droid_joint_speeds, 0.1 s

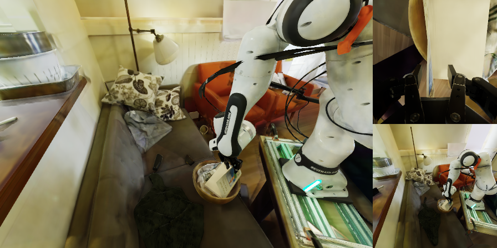R joints -2 32 -5 -153 29 165 -87, 264 -57 234, -32 12 -94, 74 -59 -33, 44. Camera 423 433 900, 16 -77 -61, -98 -20 0

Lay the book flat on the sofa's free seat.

[-0.02, 0.01, 0.01, 0.00, -0.02, 0.01, 0.02, 0.48]
